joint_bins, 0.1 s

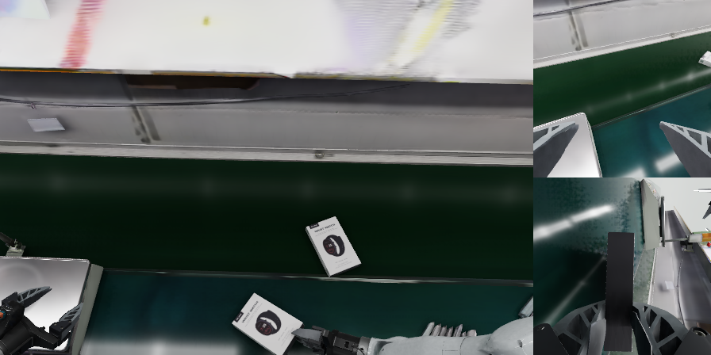R joints -172 27 100 -116 -38 1 -47, 244 -103 61, 29 91 -31, 17 27 95, 22. L joints 140 -60 -168 -129 -30 46 -69, 257 406 258, 75 -30 -59, -38 -92 -2, 79. Camera 38 -24 1100, 54 1 -84, 3 -100 1

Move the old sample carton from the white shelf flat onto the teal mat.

129 128 127 128 128 128 128 0 128 128 128 128 128 128 128 255
